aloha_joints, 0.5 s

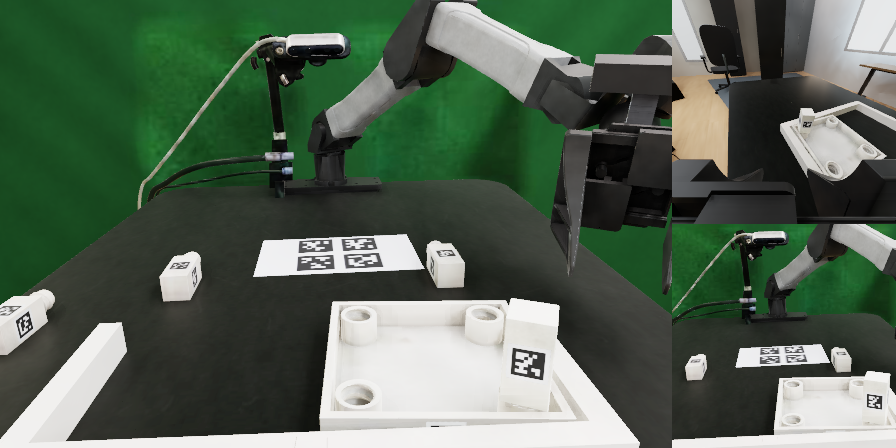R joints 32 151 127 -8 57 24, 605 227 74, 84 -46 -29, -46 -89 6, 66. Camera 982 -15 251, -95 2 -31, 3 100 -3
[0.565, 2.632, 2.215, -0.134, 0.990, 0.416, 0.89]

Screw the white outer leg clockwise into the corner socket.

[0.564, 2.591, 2.210, -0.140, 0.978, 0.421, 0.90]
